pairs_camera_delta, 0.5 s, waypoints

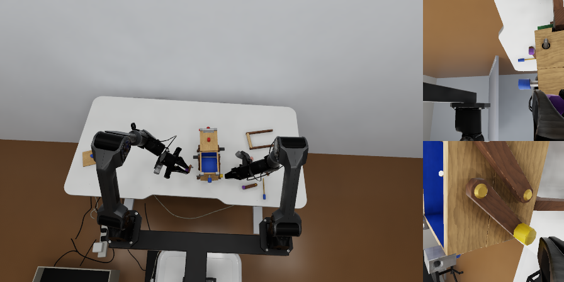R 76 165 1167, -83 28 48, 55 27 79, 0. L -113 128 1091, 75 51 42, 31 -83 46, 15. Camera 1200, 2 -46 -89

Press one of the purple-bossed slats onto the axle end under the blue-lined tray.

L: position x=+5 y=+36 z=+68 rotation rx=-37.9 ry=-8.1 rz=-19.8 grip=-15
